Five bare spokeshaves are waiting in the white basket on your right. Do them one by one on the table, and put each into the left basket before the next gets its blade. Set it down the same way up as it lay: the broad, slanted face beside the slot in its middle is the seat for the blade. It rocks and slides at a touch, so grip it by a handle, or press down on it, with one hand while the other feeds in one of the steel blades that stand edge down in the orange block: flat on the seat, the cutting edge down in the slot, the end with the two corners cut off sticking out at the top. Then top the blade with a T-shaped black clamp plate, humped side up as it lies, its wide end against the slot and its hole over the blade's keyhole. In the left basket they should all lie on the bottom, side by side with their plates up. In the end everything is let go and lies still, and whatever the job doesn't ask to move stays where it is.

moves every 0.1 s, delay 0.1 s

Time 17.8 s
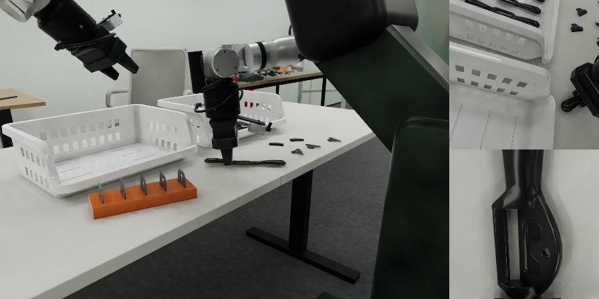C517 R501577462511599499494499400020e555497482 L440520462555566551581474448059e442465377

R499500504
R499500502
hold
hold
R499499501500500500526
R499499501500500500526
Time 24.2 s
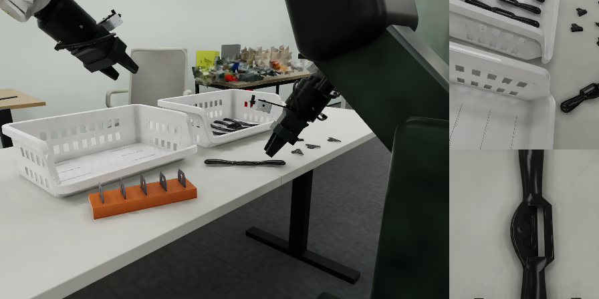C517 R527570461440579492504513599044e585485517 L440520462555566551581474448059e442465377

R508506501502502505500
R506505500502502505500
R504505500503501506500
R504504499503501506500
R504504500503501506500e515504485
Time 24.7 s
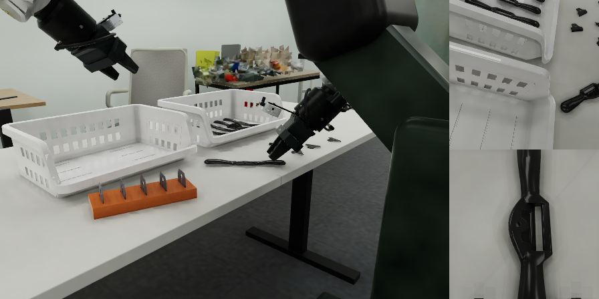C517 R529572461431572497504509600044e595488510 L440520462555566551581474448059e442465377

R503504501503501506500e515504485
R505505501503501505500
R504505500503501505500
R503504500504501506500
R504504499504501506500
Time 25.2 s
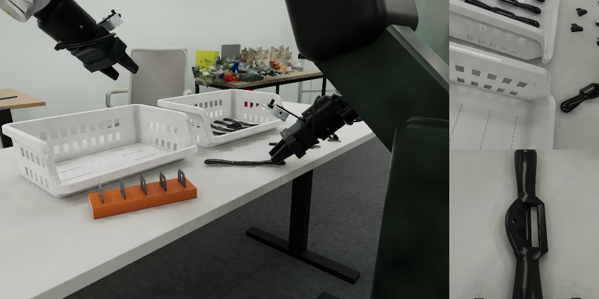C517 R530574462422563502505503600044e599490504 L440520462555566551581474448059e442465377

R504504499504500505500
R503503499502500503500
R501502499
hold
hold
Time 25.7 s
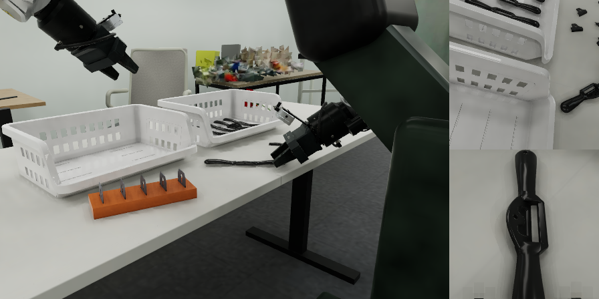C517 R531575461419559504505500600044e599492501 L440520462555566551581474448059e442465377

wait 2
L503503499499501500500e500500501
L510510496495503501500e500501502
L521520491490506501500e500503505
L531528486486509502500e501504508
L538535480482512504500e501505510
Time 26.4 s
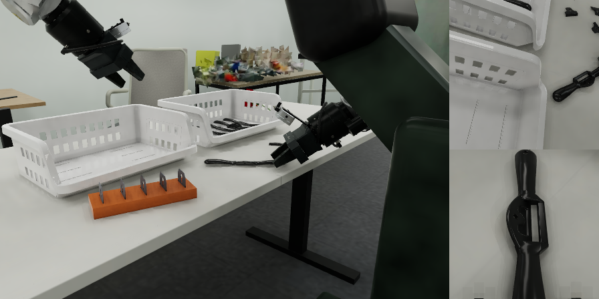C517 R531575461419559504505500600044e599492501 L445526459556572541579469446059e442465379

L541539474480515506500e501506513
L542540468479516509500e501506514
L539539463478517512500e501506515
L535536460479518514500e502506517
L528532460481518517500e502506517
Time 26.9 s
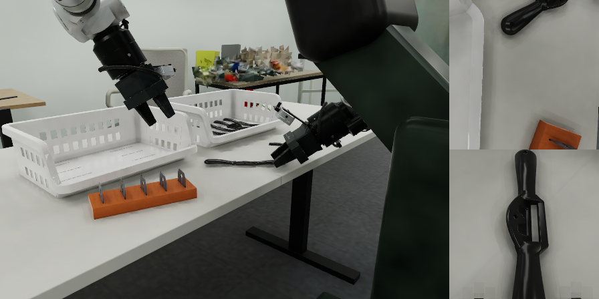C517 R531575461419559504505500600044e599492501 L464546443547588497570460441059e442468385

L522527461485519519500e502506517
L517521464489519520500e502505517
L512517469492518520500e502504517
L508512475496518520500e503504517
L506508481501517518500e502503515
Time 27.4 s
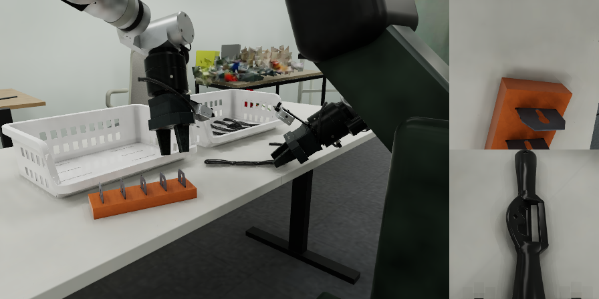C517 R531575461419559504505500600044e599492501 L472558424507594467564471429059e443471393

L506505485504515516500e502501513
L505502489505514514500e502501513
L506499493506512510500e502501512
L506498495506510508500e501500510
L505498496506508506500e501500508
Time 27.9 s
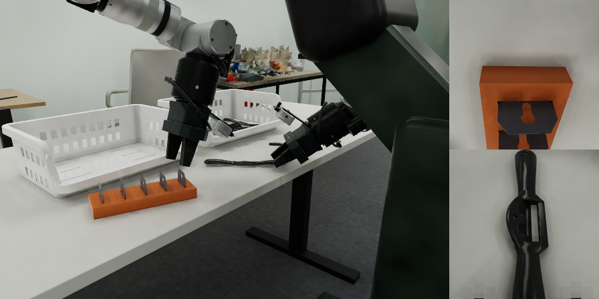C517 R531575461419559504505500600044e599492501 L474560419476594477551492414059e444472399

L505498498504506503500e501500506
L502498498502503502500e500499503
Le500500502
hold
hold
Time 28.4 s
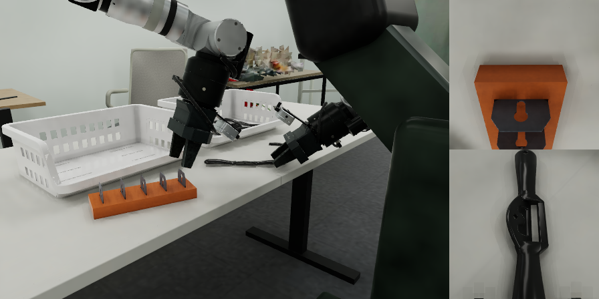C517 R531575461419559504505500600044e599492501 L476559418470594484545499411059e445472401

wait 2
L501511502e504505501
L502532503e511514503
L502537501e513517502
L501520498e507509500
L501505499
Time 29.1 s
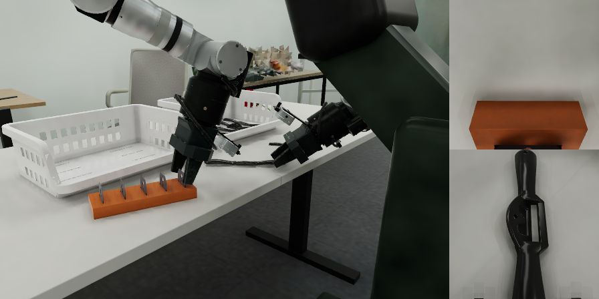C517 R531575461419559504505500600044e599492501 L476569419470594485545500411059e448476402

hold
hold
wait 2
R500500500500500500460 L500500499500501500460
R500500500500500500460 L501500499500501500460
R500500500500500500469 L501500499500500500460e502504490
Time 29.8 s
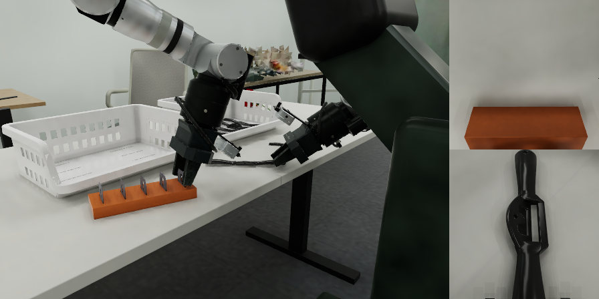C517 R531575461419559504505500600028e599492501 L476570419470594485545500410044e449477402

R500500500500500500476 L500500499500500499460e502504490
R500500500500500500476 L500501499500499499460
R500500500500500500476 L500500499500500500460
hold
L500498499
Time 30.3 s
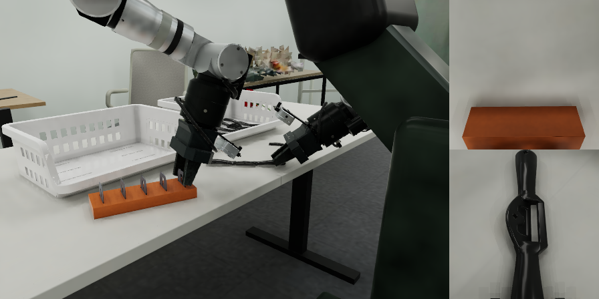C517 R531575461419559504505500600024e599492501 L476570419470594485544500410043e449477400

L500496499
L500494500
L500492500e500502489
L499490501e500501487
L500489499
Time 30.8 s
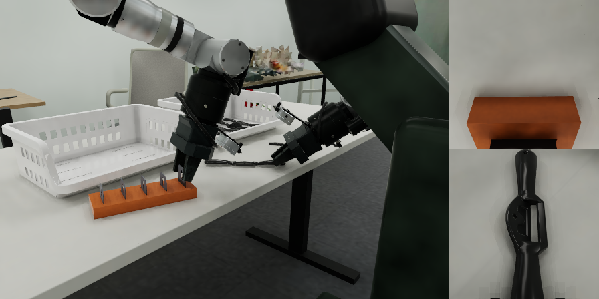C517 R531575461419559504505500600024e599492501 L476567419470594485544499410043e448477398

L506486503504498493490
L512483506508496485490
L513481510510496483490
L515480511510496484490
L519480512510496484490
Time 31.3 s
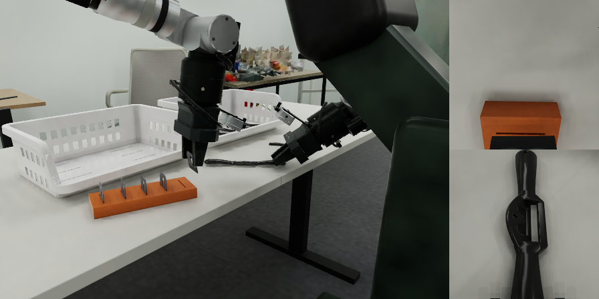C517 R531575461419559504505500600024e599492501 L483559421490599494548500412043e443470390

L520481512510496483490
L522481512510496483490
L523481512510496484490
L513489507505498491490
L502496501
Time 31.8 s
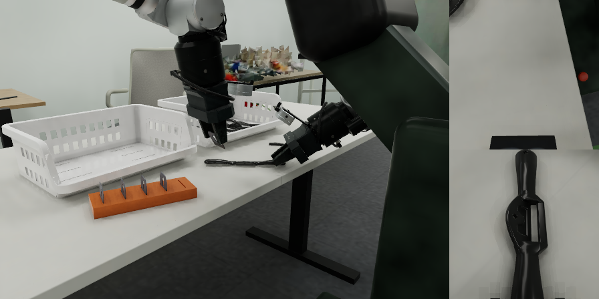C517 R531575461419559504505500600024e599492501 L495550427520597512553499415043e439462381

hold
hold
hold
hold
hold
L501502503501498500490e502503499
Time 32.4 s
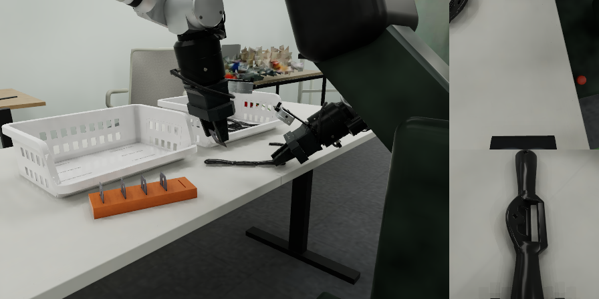C517 R531575461419559504505500600024e599492501 L494550427520597512553499415043e440463381

L504508512504494500490e506511500
L510515523506488499490e512523500
L516521531508483497490e519532500
L521524537510478495490e527538498
L524524539511474493490e534541496
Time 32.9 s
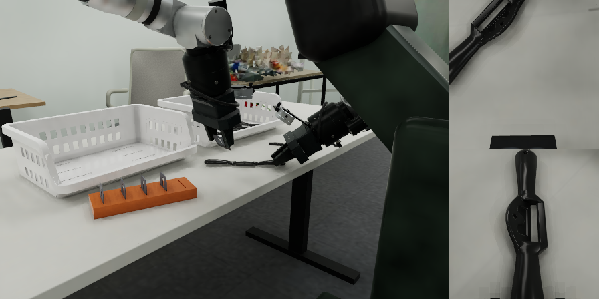C517 R531575461419559504505500600024e599492501 L497556438517595526569507428043e446471381

L526523539511472492490e540542495
L526521536510471492490e545539494
L525519530509472491490e547535493
L522516524507474491490e546528492
L517514516505478493490e541521493
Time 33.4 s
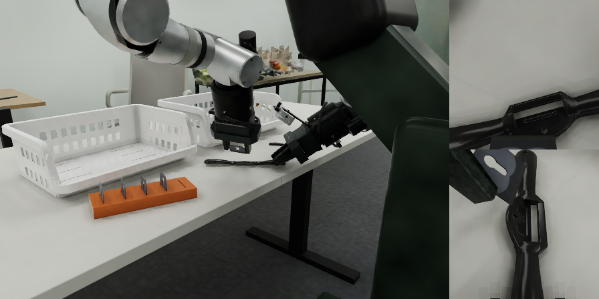C517 R531575461419559504505500600024e599492501 L508567458508585552597505477043e466490378

L514510511504483494490e532514495
L509507505502490496490e520508497
L504503502500496498490e509503499
hold
hold
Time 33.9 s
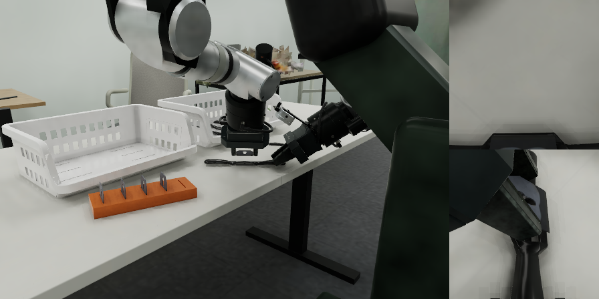C517 R531575461419559504505500600024e599492501 L512570461504583555600500493043e476495377

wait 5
L500501499
L500502497
L500503497
L499503496
L499503496
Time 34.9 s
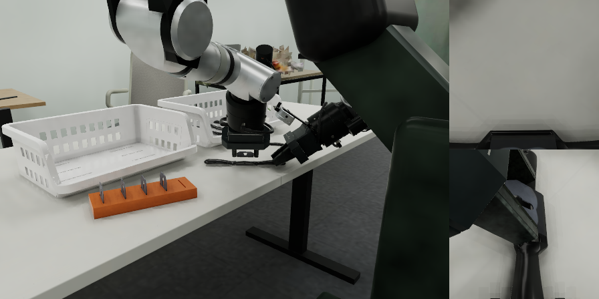C517 R531575461419559504505500600024e599492501 L512571460504583555600500493043e477495376

L500503496
L500503496
L500502497
L499502497
L500503497
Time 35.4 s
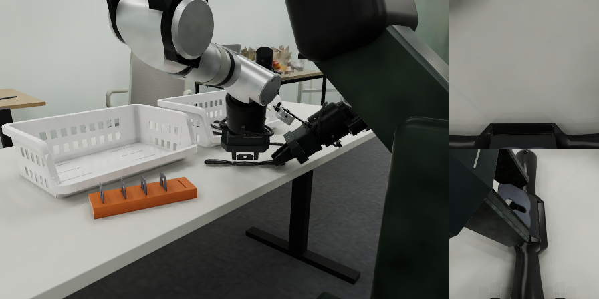C517 R531575461419559504505500600024e599492501 L512572459504583555600500493043e477495375

L500503497
L500502497
L500501498
L500502498
L500502498
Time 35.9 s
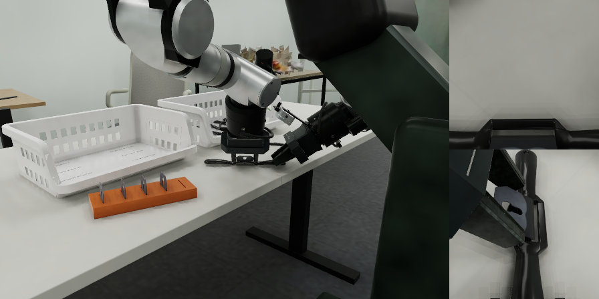C517 R531575461419559504505500600024e599492501 L512573458504583555600500493043e477495374

L501502498
L501502498
L501502498
L501502498
L501502498
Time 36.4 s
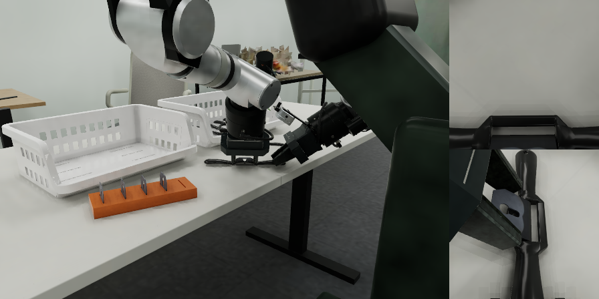C517 R531575461419559504505500600024e599492501 L512574458504583555600500493043e477495374

L501502498
L500502498
L500502498
L500500500
hold
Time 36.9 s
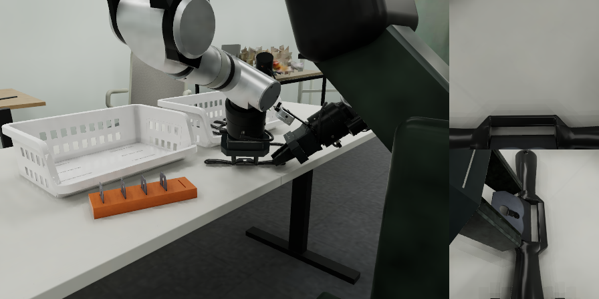C517 R531575461419559504505500600024e599492501 L512574458504583556600500493043e478495374

hold
hold
L500501501
L501502502
L501501502
hold
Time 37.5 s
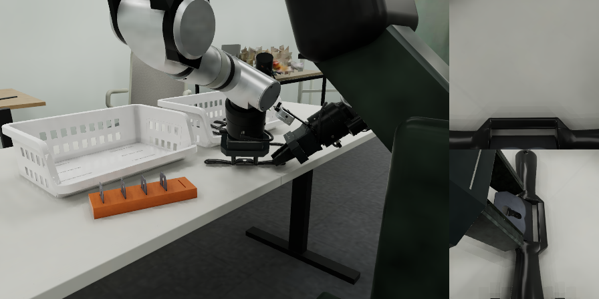C517 R531575461419559504505500600024e599492501 L512574458504583555600500493043e478495375

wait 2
R500499500500500500516 L500500500501500500514
R500499500500500500516 L500500500501500500510
R500499500500500500513 L500500500500500500508
R501499501
R502488501 L499489496
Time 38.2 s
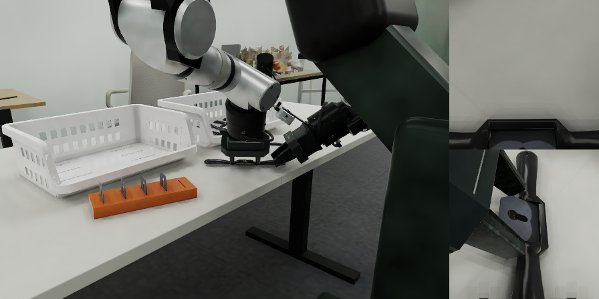C517 R531575461419558504505500600038e601491502 L512574458504583556600500493052e477495374

R503479501 L499478492
R508474507e518485513 L495472488
R514473513e521480516 L490471486
R513482512 L487480488498501500500
R508490508 L486489492497502501500
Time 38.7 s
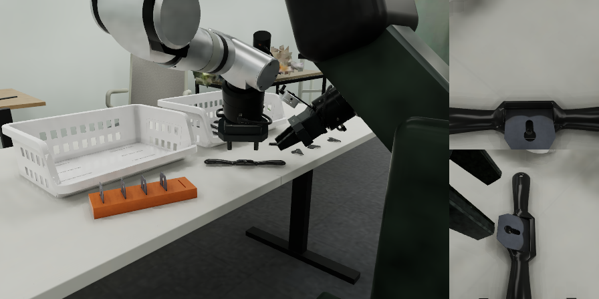C517 R534564464419558504505500600038e606486506 L510563454505583555600499493052e472491370

R505493504 L485492495497503501500
R505493504 L486492496496503501500
R505493503 L485493496496503501500
R505493504 L486492496497503501500
R505493504 L485492495497502501500
